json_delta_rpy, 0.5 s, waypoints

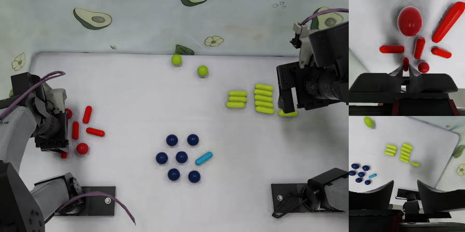R 209 -231 180, 42 9 -90, 21 -98 0, 72. L 140 351 20, 8 -1 -100, 9 -100 2, 17. Camera -52 54 819, 33 -1 -94, -1 -100 0

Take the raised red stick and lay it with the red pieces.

{"right": {"rotation": {"roll": 0.1, "pitch": 0.2, "yaw": -0.3}}, "left": {"position": {"x": 0.5, "y": 4.3, "z": 0.0}, "rotation": {"roll": 1.9, "pitch": 0.1, "yaw": 0.1}, "grip": 0.00}}
